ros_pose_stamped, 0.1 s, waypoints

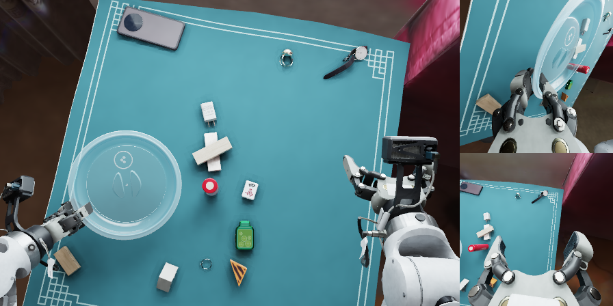R 454 -248 265, 79 12 -61, 14 -99 0, 121. L 275 296 96, 54 -30 -79, 40 -73 55, 10. Camera 305 -8 948, 16 3 -99, 17 -99 0
right_pose: {position: {x: 0.4541, y: -0.2482, z: 0.2648}, orientation: {x: -0.894, y: -0.064, z: -0.443, w: 0.033}}
right_gripper: {position: 0.1206}
left_pose: {position: {x: 0.2748, y: 0.2955, z: 0.0956}, orientation: {x: 0.903, y: 0.281, z: 0.224, w: 0.237}}
left_gripper: {position: 0.0100}

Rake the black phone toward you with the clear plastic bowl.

left_pose: {position: {x: 0.3258, y: 0.2940, z: 0.1456}, orientation: {x: 0.933, y: 0.165, z: 0.287, w: 0.143}}
left_gripper: {position: 0.0000}
